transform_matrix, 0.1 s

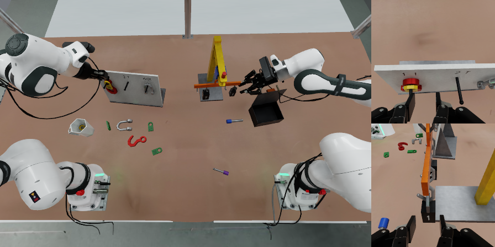R 448 -276 142, -7 79 -61, 100 8 -1, 41. L 440 414 259, 35 -21 -91, -17 -97 16, 35. Camera -53 19 935, 36 1 -93, -1 -100 -1
right matrix: -0.039 0.997 -0.066 0.448 0.610 0.076 0.789 -0.276 0.791 -0.009 -0.611 0.142; gripper: 0.041
left matrix: 0.922 -0.168 0.349 0.440 -0.098 -0.973 -0.209 0.414 0.374 0.159 -0.914 0.259; gripper: 0.035

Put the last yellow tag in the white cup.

right matrix: -0.041 0.997 -0.066 0.448 0.611 0.078 0.788 -0.276 0.791 -0.008 -0.612 0.142
left matrix: 0.931 -0.143 0.335 0.433 -0.113 -0.988 -0.107 0.432 0.347 0.061 -0.936 0.243; gripper: 0.036
